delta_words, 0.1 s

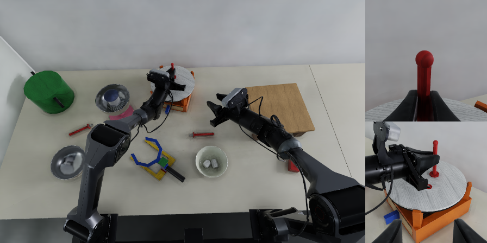R 108 625 389, -63 35 70, 75 0 67, 39. L -51 710 590, 34 8 94, 94 0 -34, 8. Camera 857, -1 90 44, 100 1 0

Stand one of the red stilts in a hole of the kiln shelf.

R right 0 open 1 L down 1 near 1 tipaway 0 close 8
